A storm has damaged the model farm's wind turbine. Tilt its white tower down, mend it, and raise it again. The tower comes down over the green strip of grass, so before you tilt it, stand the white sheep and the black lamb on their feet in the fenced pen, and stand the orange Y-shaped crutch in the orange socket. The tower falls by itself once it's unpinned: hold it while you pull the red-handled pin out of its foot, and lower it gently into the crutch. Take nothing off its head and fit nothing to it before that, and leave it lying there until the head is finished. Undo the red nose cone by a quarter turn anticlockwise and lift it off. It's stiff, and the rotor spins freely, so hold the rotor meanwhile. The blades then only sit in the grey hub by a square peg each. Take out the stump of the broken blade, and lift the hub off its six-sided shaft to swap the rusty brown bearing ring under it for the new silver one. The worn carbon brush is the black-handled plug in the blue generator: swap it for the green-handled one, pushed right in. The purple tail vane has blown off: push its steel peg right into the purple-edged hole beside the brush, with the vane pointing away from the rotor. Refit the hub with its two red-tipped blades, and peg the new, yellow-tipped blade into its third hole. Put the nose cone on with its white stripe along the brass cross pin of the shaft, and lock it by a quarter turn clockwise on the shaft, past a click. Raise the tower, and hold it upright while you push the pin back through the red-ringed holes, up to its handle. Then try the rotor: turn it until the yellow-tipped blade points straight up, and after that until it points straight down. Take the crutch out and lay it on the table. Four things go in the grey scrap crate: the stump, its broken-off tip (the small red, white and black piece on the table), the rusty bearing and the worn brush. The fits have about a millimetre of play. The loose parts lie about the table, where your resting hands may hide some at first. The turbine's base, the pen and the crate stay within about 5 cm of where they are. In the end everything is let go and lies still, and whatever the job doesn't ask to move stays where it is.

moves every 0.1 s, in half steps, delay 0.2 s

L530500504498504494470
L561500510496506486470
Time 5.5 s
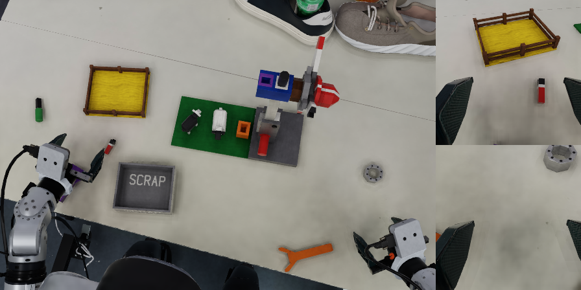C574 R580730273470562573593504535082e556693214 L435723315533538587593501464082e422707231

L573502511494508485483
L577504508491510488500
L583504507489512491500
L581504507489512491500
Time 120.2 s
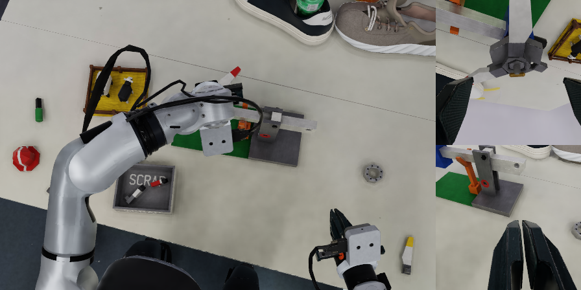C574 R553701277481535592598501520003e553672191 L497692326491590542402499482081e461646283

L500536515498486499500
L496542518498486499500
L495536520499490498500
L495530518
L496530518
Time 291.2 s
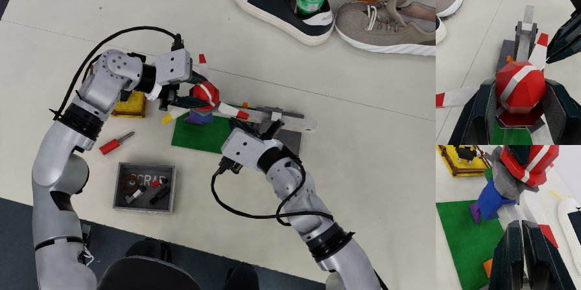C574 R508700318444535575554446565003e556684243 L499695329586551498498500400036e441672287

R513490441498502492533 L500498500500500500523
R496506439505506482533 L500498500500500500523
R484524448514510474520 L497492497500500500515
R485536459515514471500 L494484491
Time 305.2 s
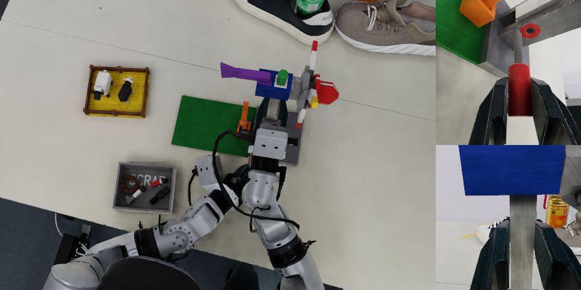C574 R528684326516479596598498483018e540706242 L523728306561533572554416493018e452713255

R501498498502498508490 L519482485503506495490
R501498496502498508490 L519482485503506495490
R499498496 L518482483503506495490
R497498497 L518484483505506495490
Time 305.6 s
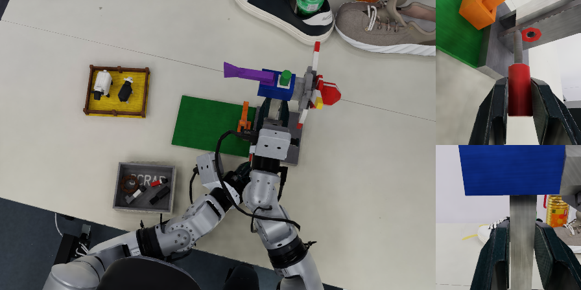C574 R529684326517479596599501483018e540706241 L523728307561533572553416494018e453713255

R497500497 L517486485503506495490
R497498497 L512490491503504497490
R497498497 L507494494
R497498497 L503496497
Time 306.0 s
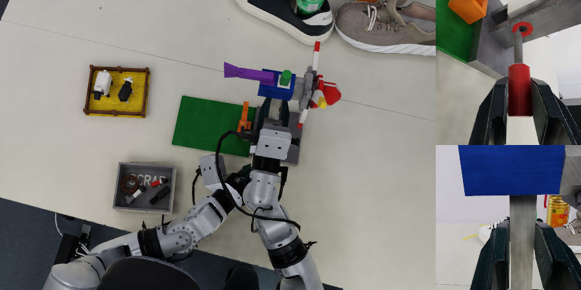C574 R529684326517479596599501483018e540706241 L525726305563532571551415493018e453713255

R497498497
R497498497
R497500497
R497498497
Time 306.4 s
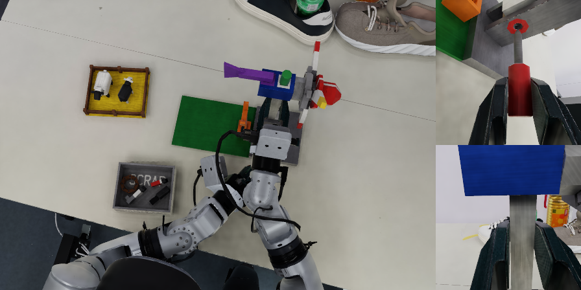C574 R529684326517479596599501483018e540706241 L526726305563531571551414491018e454713255

R497498497 L503502505
R497498497 L506502509499502498490
R497498497 L508504514499502496490
R497498497 L505506511
R497498497 L500506508
R497498497 L499504504
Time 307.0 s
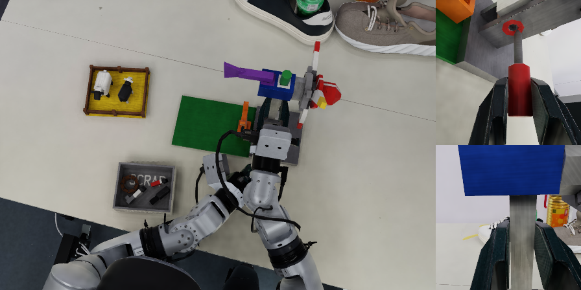C574 R529684326517479596599501483018e540706241 L527725306565529571549414490018e454713256

R497498497 L499504502
R497500497 L499504502
R497498497 L499504502
R497498497
R497498497
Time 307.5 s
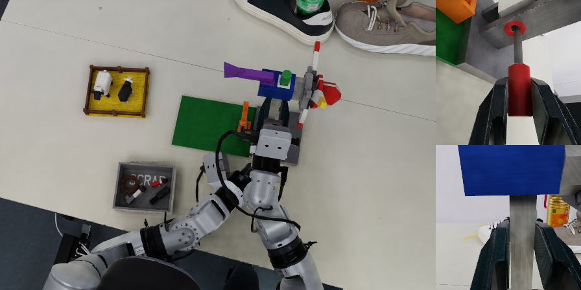C574 R529684326517479596599501483018e540706241 L527726306565529571549413490018e455713256

R497498497
R497498497
R497498497 L499500502
R497498497 L498500507
R497498497 L498500509
R497498497 L499500513
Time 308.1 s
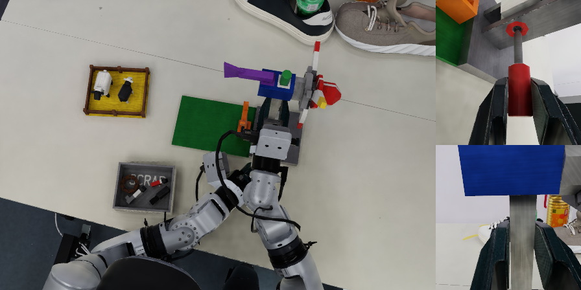C574 R529684326517479596599501483018e540706241 L527726307565529570549413491018e455713256

R497500497 L500502515
R497498497 L500502516
R497498497 L499500513
R497500497 L500498515
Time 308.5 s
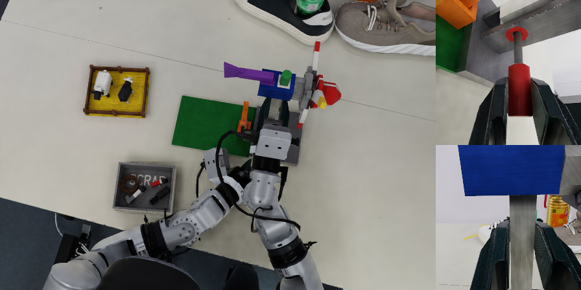C574 R529684326517479596599501483018e540706241 L528726308565530570549413491018e455712258

R497500497 L500498516
R497498497 L500498516
R497498497 L498498517
R497498497 L499498519
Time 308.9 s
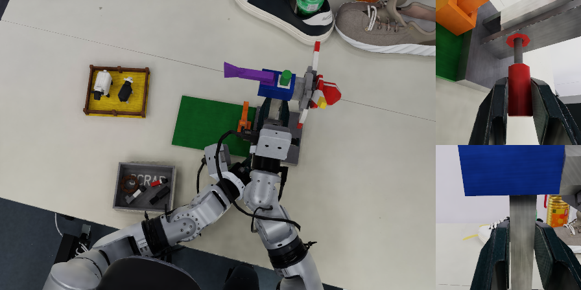C574 R529684326517479596599501483018e540706241 L528726310565530570549414491018e456712259

R497498497 L498498517
R497498497 L499498519
R497498497 L499498519
R497500497 L499498519
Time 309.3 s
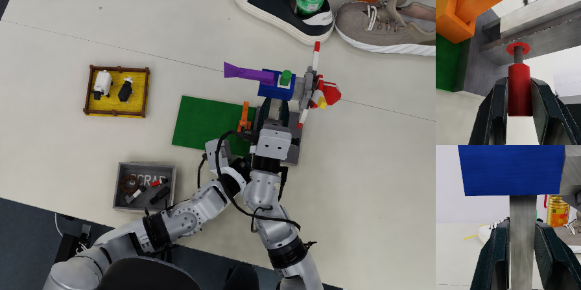C574 R529684326517479596599501483018e540706241 L528726313565530570549413491018e457711260

R497498497 L499498519
R497498497 L499498521
R497500497 L499498519
R497498497 L496496518
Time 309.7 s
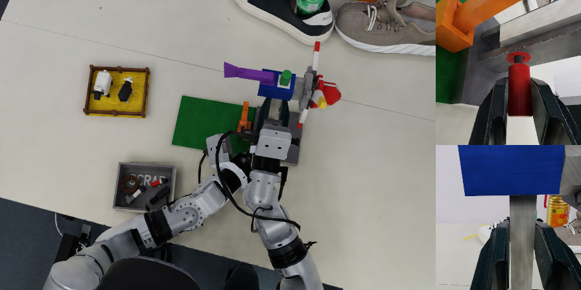C574 R529684326517479596599501483018e540706241 L529726315565530570549413491018e457710262

R497498497 L493494519
R497498497 L493494519
R497498497 L491492519504494499490
R497500497 L487490522506490498490
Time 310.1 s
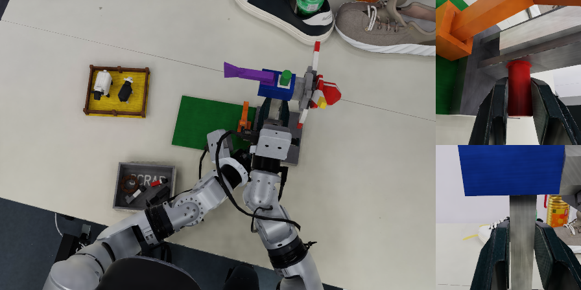C574 R529684326517479596599501483018e540706241 L529726317566530569549413491018e458709263

R497498497 L500500500500500500490
R497498497
R497500497
R497498497
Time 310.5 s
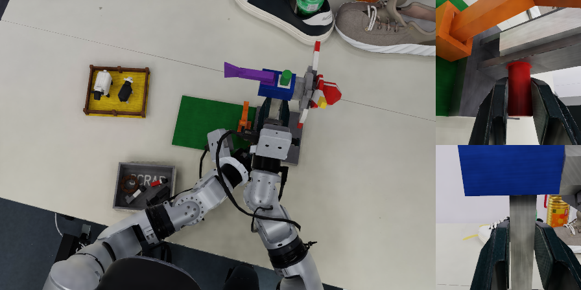C574 R529684326517479596599501483018e540706241 L529726317566530569549413491018e458709263

R497498497
R497500497
R497500497
R498498499 L499498502500498500517
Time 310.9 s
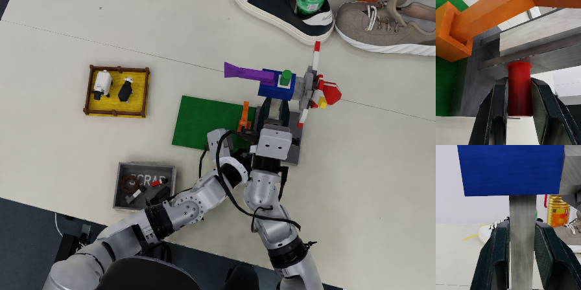C574 R529684326517479596599502483018e540706241 L529726317566530569549413491018e458709263

R500498500500500500490 L501498502500498500517
R500498500500500500519 L490496492500498500512
R500498500500500500519 L481494482
R495500489501498496513 L464482468
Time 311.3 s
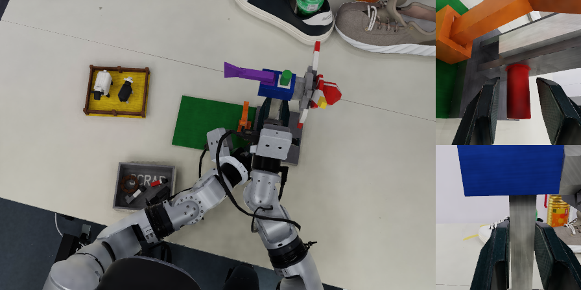C574 R529684326517479596599502483020e540706241 L529726317565530570549413491033e457709263

R488506480 L451472457502502501500
R484510465 L442462468510508508500
R482514455 L440454483516512514500
R483512451 L440458493519512518500
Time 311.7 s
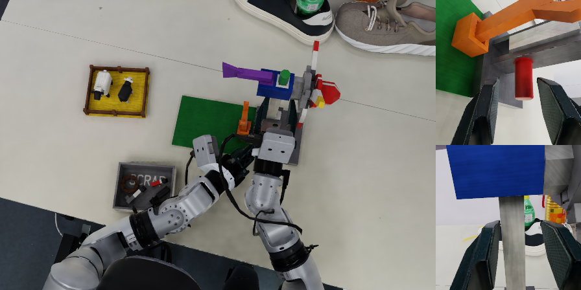C574 R530684324518478596598503483035e540706239 L521724313565531570550414492033e449711261

R479522454497494495470 L435464499517510518500
R478534456497488495470 L431466504517512518500
R478540458496486493484 L431468506515512519500
R480548458496480493500 L431468504515512519500
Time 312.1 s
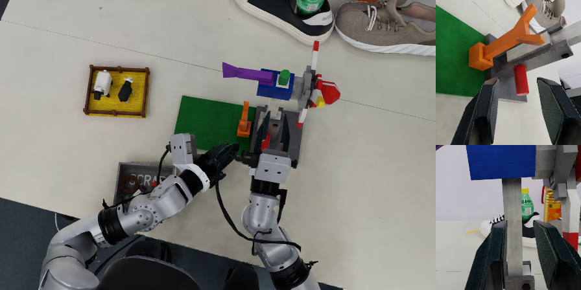C574 R528688316517479596599502484014e542708232 L509717312566530569559422478033e437708262

R480556458495474491500 L429468507517510518500
R483560459494474493500 L430470509519510518500
R489556468494472493500 L428472511519510518500
R497552474493468496500 L425474512520510520500
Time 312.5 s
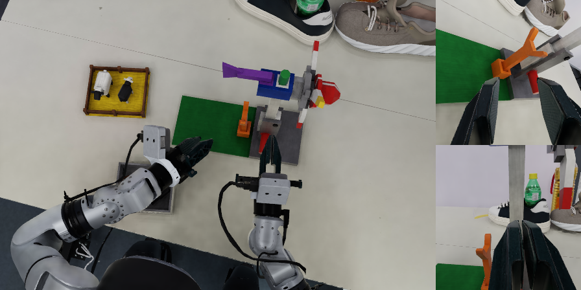C574 R527697308506482598600499494003e544708222 L496712313567532567566434465033e423699263

R503548481493470498500 L426474512520510520500
R520532497494470502500 L427474514520510520500
R529518509494470502500 L423474515522510519500
R535512515494472502500 L426476516521508517500e469446469
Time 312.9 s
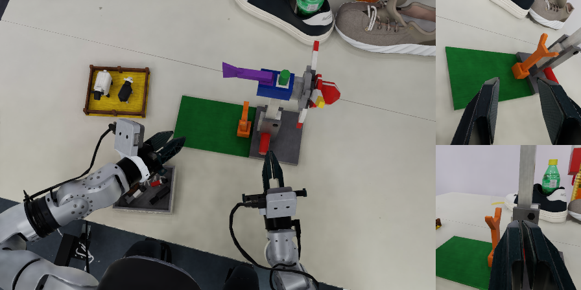C574 R526704304487485598599496512003e547705216 L483709314568533566571448453033e413688260

R541496528497474505500 L425476520523508517500e475450469
R546484541497476505500 L422474525526508520500
R552476546497478505500 L420476526529508523500
R548480541497484505500 L420474526530508521500
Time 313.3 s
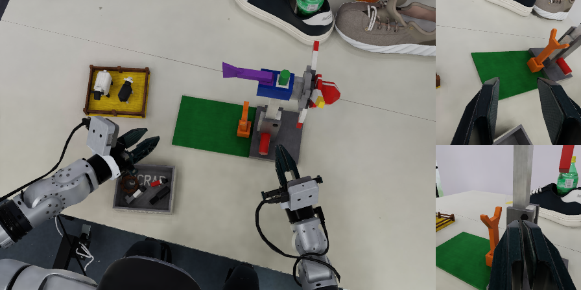C574 R532703309470485594595497530003e551702220 L471708315569535564572460444033e407678255

R542486534497488505500 L420474528530508521500
R535488528497492505500 L425474529529508521500
R524496518497496503500 L449474526523506515500
R520498511497498503500 L456480522520504513500
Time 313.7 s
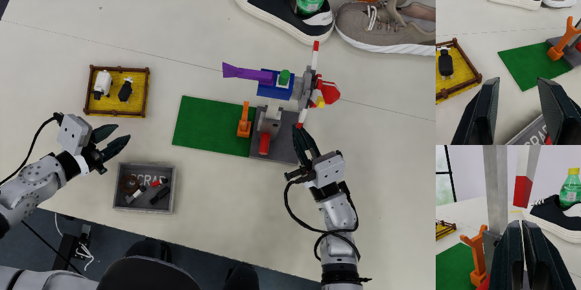C574 R538698316460483590591498541003e553699229 L457707316568536564573476435033e405670251

R515498508496498501500 L457486518518504514500
R513496509497498503500 L455492516516502514500
R511498509 L459490515513500511500
R512498507499498502500 L464490514511500509500
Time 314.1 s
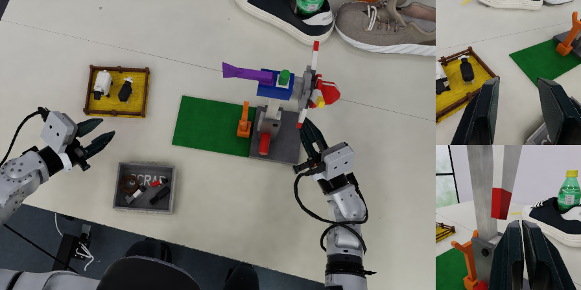C574 R541696319458483589590499543003e553698232 L451706318569535563571487430033e405668249

R510498506 L468492513509500510500
R510498506 L470492512511500509500
R510496506 L470494512508500508500
R510498506 L470494512508498508500
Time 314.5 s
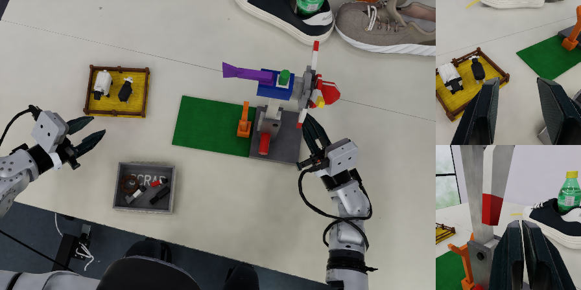C574 R542696320457483588590500544003e553697234 L447705318569535563569493428033e404668249

R507500504 L472496512506498507500
R507500502 L480494510505498505500
R504500501 L484494509505496505500
R504500499 L486496508503496503500
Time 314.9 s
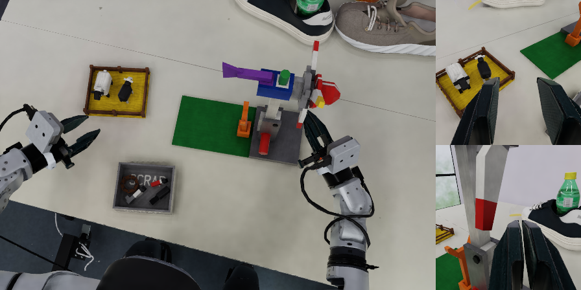C574 R542695321457483588590500544003e553697235 L444705319569535563568497427033e404668248

R504500499 L486496508503496503500
L486492510
L489494507
L493496506
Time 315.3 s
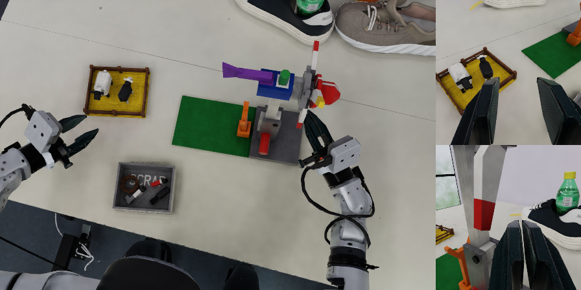C574 R543695321457483589590501544003e553697235 L443705319569535564569498427033e404668248

L497498503
hold
hold
hold
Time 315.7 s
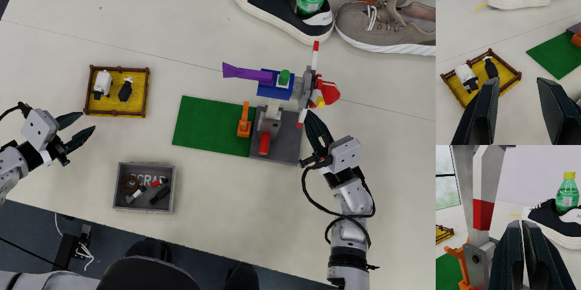C574 R543695321457483589590501544003e553696235 L442704320567535565570499428033e404668248

hold
R488496524
R473490547
R472494543
R475504523
R483504492
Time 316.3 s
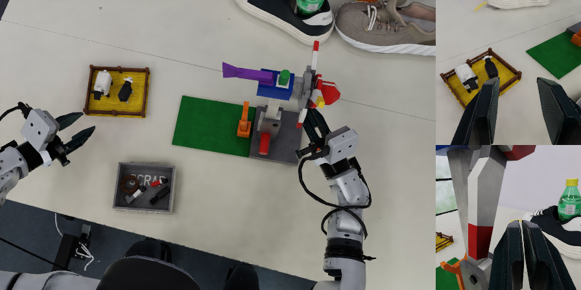C574 R540692325457481588590501544003e552696238 L442705320567535565570499428033e404668248

R480498472
R481492460
R483484461
R486476464
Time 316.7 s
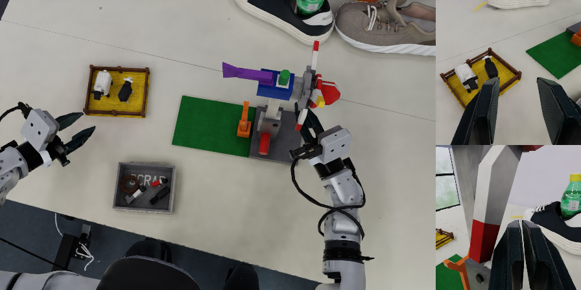C574 R538694323457484589590501543003e552696237 L442705320567535565570499428033e404668248

R488476470
R491482482
R494484485
R498488486
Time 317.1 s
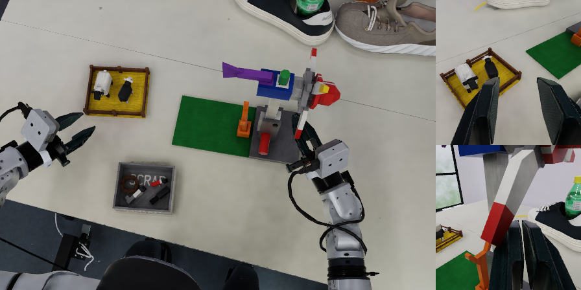C574 R536691317456484589590501544003e555695230 L442705320567535565570499428033e404668248

R498490486
R499488488
R499486488
R498486486
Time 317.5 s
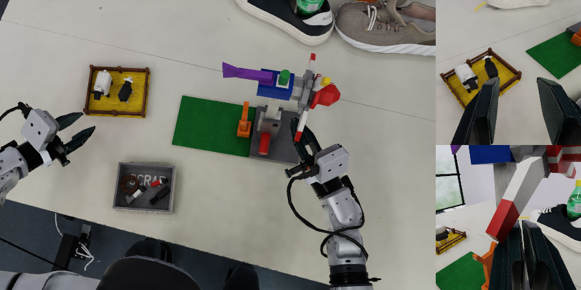C574 R535689315456484588590501544003e556694228 L442705320567535565570499428033e404668248

R499488488
R500492492
R501494498
hold
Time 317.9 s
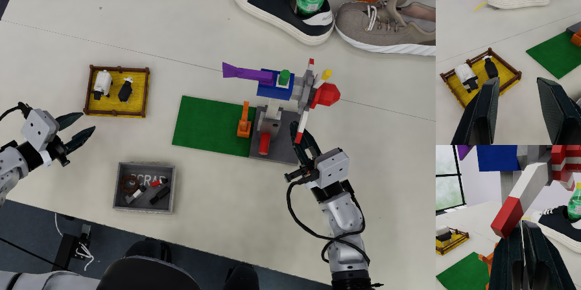C574 R535687312456484588589501545003e557693225 L442705320567535565570499428033e404668248

hold
hold
hold
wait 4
R510512485
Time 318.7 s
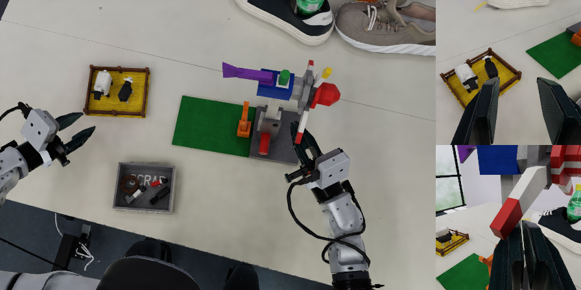C574 R535687312456483588590501544003e557693225 L442705320567535565570499428033e404668248

R521522470
R522516465493502496500
R519506470488506493500
R506498484477512490500
R499498496470516489500
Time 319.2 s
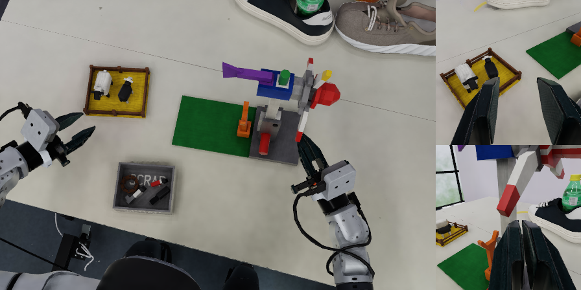C574 R539691307458488590590501543003e558692220 L442705320567535565570499428033e404668248

R494498502468516490500
R497504503468516490500
R493504519475514492500
R490508534480510495500
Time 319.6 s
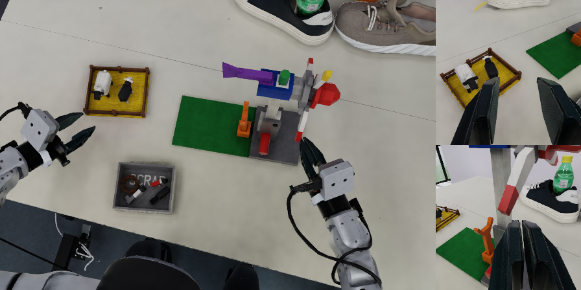C574 R539690306466507594594500534003e561683218 L442705320567535565570499428033e404668248

R488514540485506498500
R490520538489502499500
R489502513
R489484491
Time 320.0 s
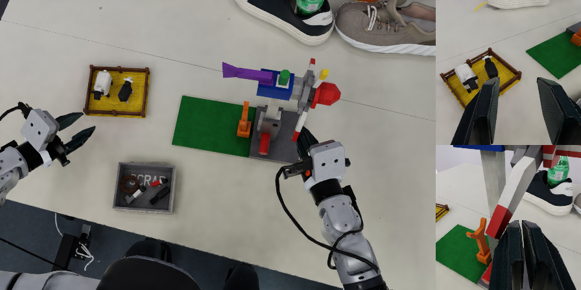C574 R538690312473517595596499528002e562681223 L442705320567535565570499428033e404668248

R487466475
R486452471
R486442473
R487438476
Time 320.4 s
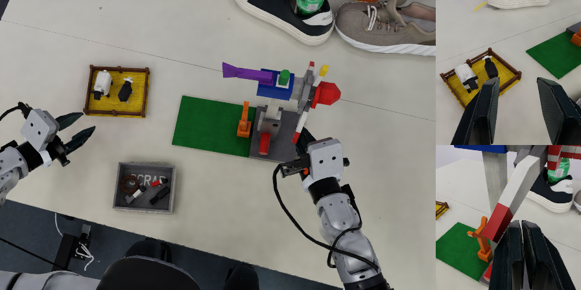C574 R537688311473520594596498528002e562679223 L442705320567535565570499428033e404668248

R494436485
R500438492
R502438501
R506438507
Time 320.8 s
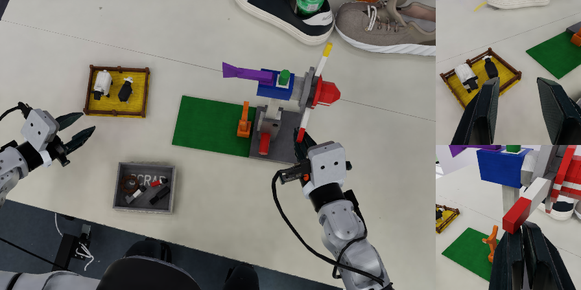C574 R535677306471519594595498530002e563672221 L442705320567535565570499428033e404668248

R512444515
R518452522495506503500e500494537
R520462530493506504500e497502551
R522470535493506504500
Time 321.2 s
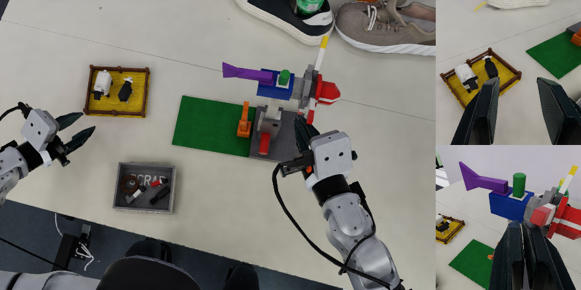C574 R533664307469516594595497532002e562667224 L442705320567535565570499428034e404668248

R527478545492506502500
R528480550494506500500
R530490556494508500500
R531496560494508500500
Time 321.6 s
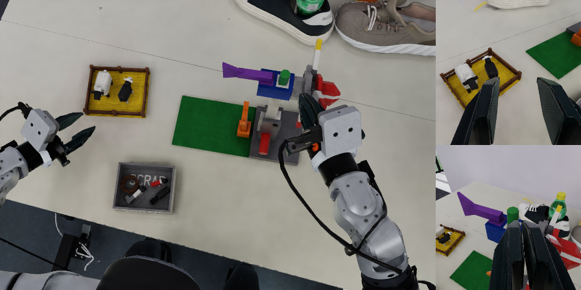C574 R534655313469515594595499532002e561666233 L442705320567535565570499428034e404668248

R530504564494506500500
R530508564496506499500
R529516561495506497500
R525516555497506497500
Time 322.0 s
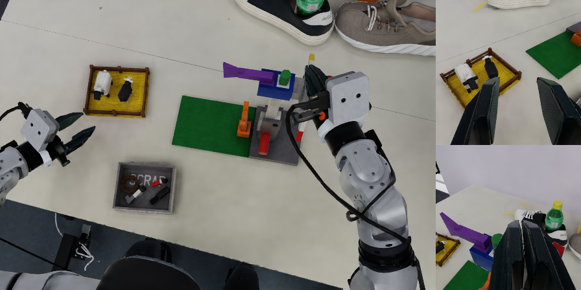C574 R536653323469516594595500532002e558664242 L442705320567535565570499428034e404668248

R523518546498506499500
R521518538
R515512525
R510508522
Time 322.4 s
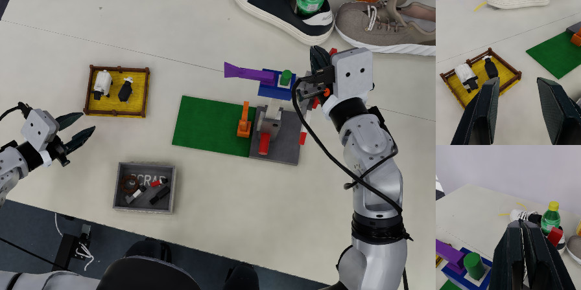C574 R539656332470518594595501530002e555663249 L442705320567535565570499428034e404668248

R509508518
R507506517
R506506515
R504506515
